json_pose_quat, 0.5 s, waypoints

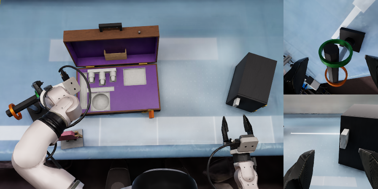R 249 -261 97, 100 6 -8, 6 -100 0, 59. L 314 340 122, 21 55 -81, -74 -45 -50, 83. Camera 98 33 940, 27 0 -96, 0 -100 0
{"right": {"position": [0.249, -0.261, 0.097], "rotation": [0.019, -0.735, -0.020, -0.678], "gripper": 0.059}, "left": {"position": [0.314, 0.340, 0.122], "rotation": [0.308, -0.851, 0.425, 0.029], "gripper": 0.083}}

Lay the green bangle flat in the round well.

{"right": {"position": [0.249, -0.260, 0.097], "rotation": [0.020, -0.735, -0.020, -0.678], "gripper": 0.060}, "left": {"position": [0.321, 0.356, 0.101], "rotation": [0.310, -0.850, 0.425, 0.028]}}
